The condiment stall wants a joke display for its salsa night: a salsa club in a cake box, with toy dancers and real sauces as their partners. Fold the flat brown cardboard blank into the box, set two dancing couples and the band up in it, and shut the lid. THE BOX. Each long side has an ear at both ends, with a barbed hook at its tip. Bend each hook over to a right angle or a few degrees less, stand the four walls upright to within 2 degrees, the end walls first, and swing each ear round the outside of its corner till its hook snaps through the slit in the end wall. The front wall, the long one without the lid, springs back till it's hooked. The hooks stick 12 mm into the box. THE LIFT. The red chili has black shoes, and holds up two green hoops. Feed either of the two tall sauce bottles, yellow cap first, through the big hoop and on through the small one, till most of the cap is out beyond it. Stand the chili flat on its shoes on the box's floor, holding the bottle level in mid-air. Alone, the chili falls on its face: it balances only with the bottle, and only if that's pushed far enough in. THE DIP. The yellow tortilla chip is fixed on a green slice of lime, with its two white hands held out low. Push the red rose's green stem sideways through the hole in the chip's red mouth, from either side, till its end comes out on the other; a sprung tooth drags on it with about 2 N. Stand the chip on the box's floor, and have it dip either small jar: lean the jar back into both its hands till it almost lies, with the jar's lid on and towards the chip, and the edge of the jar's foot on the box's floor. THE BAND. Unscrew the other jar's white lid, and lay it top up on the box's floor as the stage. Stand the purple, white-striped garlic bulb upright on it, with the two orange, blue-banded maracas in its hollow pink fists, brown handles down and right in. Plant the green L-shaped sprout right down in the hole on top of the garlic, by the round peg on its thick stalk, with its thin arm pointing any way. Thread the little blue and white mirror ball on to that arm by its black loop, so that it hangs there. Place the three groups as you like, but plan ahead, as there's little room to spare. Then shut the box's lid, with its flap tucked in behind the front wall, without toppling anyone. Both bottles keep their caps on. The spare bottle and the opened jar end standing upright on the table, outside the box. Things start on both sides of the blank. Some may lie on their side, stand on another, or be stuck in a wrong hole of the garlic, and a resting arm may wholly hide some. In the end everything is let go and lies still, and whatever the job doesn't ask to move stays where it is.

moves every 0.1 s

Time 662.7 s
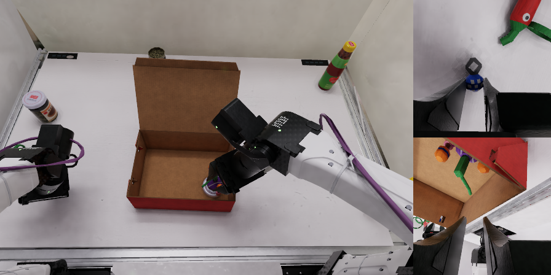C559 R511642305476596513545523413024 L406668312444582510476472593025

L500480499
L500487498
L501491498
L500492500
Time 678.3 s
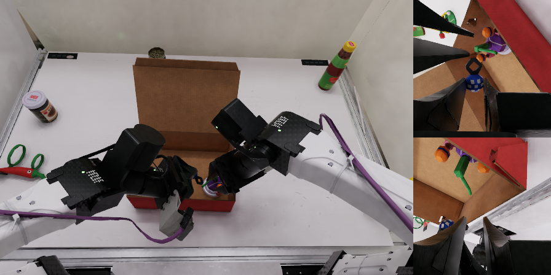C559 R512642305476596513545523413024 L499641306575565511446570453025

L498504496
L498504497
L498504497
L498504498
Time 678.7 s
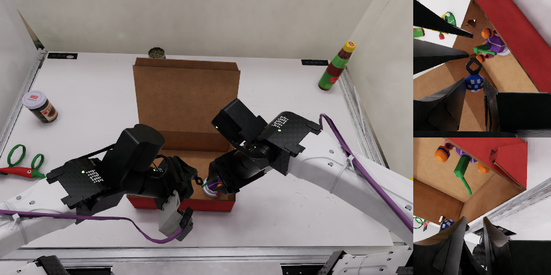C559 R512642305476596513545523413024 L499641305575565510446569453025

L498504498
L498504498
L498504498
L498504498
L498504498
L498504498
L498503498
L498503498
L498503499
L499502499
L499502499
L499502499
L499502499
L499502499
L499502499
L499502499
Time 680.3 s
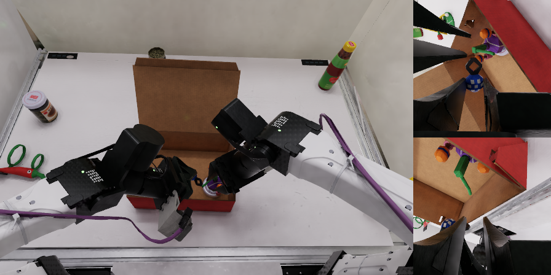C559 R512642305476596513545523413024 L498642305575566510446569452025

hold
hold
hold
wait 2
L501507500
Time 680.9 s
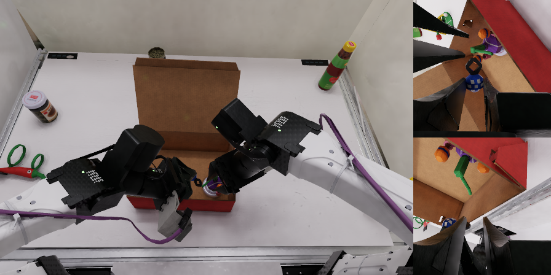C559 R512642305476596513545523413024 L498642305574566510445568452025

L502515501
L503520502
L505518504
L507512506
